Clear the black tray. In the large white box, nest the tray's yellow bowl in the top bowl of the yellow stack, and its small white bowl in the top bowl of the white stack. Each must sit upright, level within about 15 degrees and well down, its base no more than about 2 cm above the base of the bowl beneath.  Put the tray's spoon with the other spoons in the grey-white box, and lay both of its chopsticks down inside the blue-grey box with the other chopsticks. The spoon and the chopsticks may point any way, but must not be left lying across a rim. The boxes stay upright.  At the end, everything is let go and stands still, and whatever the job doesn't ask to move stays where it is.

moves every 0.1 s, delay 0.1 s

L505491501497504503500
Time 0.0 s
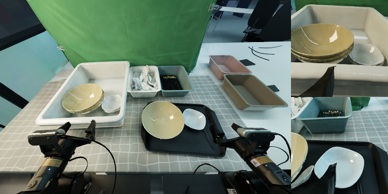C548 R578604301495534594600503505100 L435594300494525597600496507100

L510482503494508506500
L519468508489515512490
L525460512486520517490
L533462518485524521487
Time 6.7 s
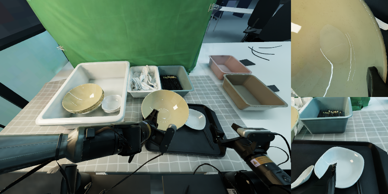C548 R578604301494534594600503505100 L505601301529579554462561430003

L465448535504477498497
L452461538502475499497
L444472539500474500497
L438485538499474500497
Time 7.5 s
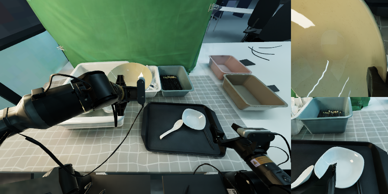C548 R578604301494534594600503505100 L471583324497577564508564423003

L427504517498475502497
L425505510497475502497
L425506505497475501497
L428514501495475500497
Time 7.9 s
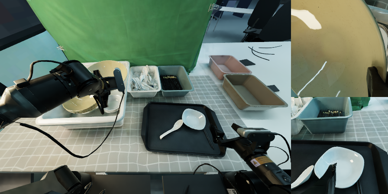C548 R578604301494534594600503505100 L447583329479578559531562428003

L431523499493474498497
L442539501490476496497
L452552505487477493497
L469558508488484492497
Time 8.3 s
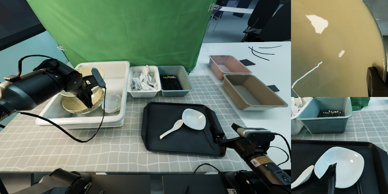C548 R578604301494534594600503505100 L426592328467584543554554436003

L481557509490489492497
L491545506494495495497
L496535504496498497497
L498521502498500499514
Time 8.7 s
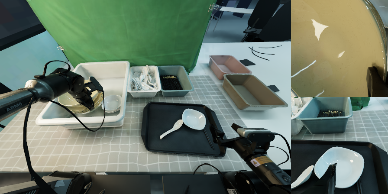C548 R578604301494534594600503505100 L421606330469590532564545437004

L499513502499500499513
L500509500499500499510
L499510498
L500510497
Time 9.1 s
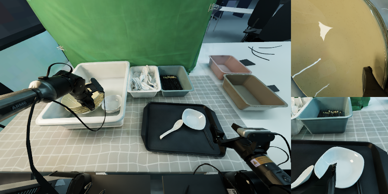C548 R578604301494534594600503505100 L421607331469589533564545438015

L500510497
L500509497
L500508497
L500505498
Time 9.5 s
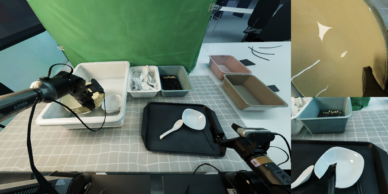C548 R578604301494534594600503505100 L421608330470590532564544437015

L500503498
L500502499
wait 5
L504489495
L507479492
L518466488500500499500
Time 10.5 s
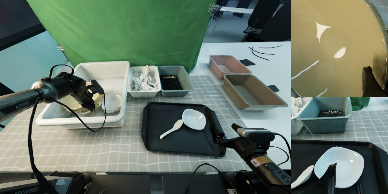C548 R578604301494534594600503505100 L422608330470590532564544437015

L527456487501502498500
L548462491502505492511
L564473494503507488511
L578482494502508484515
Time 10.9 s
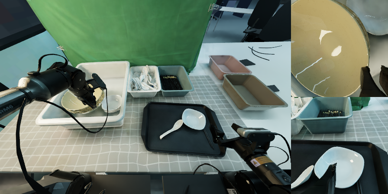C548 R578604301494534594600503505100 L435597327477591534564541435025

L583485491502509482510
L585489487500509482512
L585493484499509483508
L585500483498509484509
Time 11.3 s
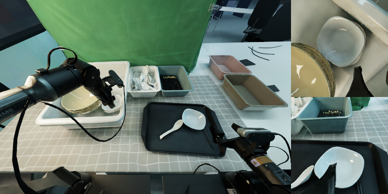C548 R578604301494534594600503505100 L462594325498593537563530428041

L584507482497509485505
L583515482497509486505
L582520482497508486500
L579527480497507488500
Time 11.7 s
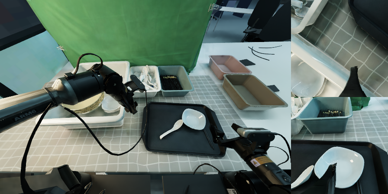C548 R578604301494534594600503505100 L489599319515593532558518421048

L576533478496506489500
L571539473496505491500
L566543469495505491500
L559542465495504492500
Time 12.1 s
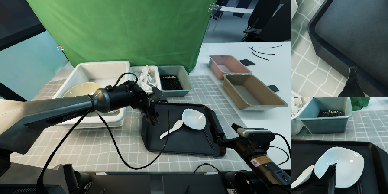C548 R578604301494534594600503505100 L512612311526593527554509416048

L553540464495504493500
L539530469497503495500
L528522475498502496500
L516511485499501497500
